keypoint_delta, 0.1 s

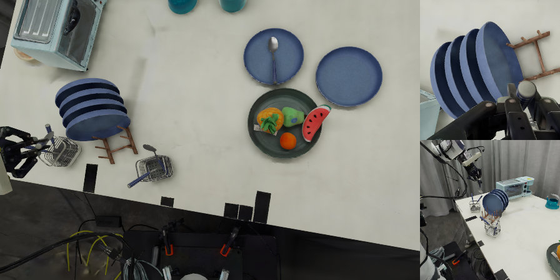R -545 599 74, 25 89 37, 4 38 -93, 15. Camera 926, -15 98 12, 99 15 0

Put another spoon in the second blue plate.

R504495497503505489502494516
